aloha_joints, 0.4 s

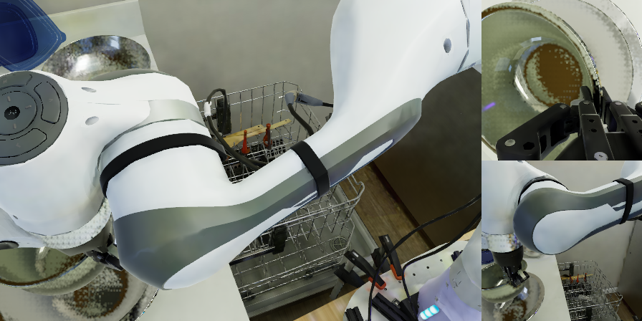R joints 11 15 69 -99 -30 109 -38, 589 -234 228, 6 -26 -96, -59 77 -24, 12. Camera 521 89 759, -27 -56 -79, -90 43 0
[0.198, 0.257, 1.198, -1.723, -0.520, 1.906, -0.666, 0.14]

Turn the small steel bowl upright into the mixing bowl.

[0.209, 0.284, 1.171, -1.822, -0.569, 2.007, -0.613, 0.00]
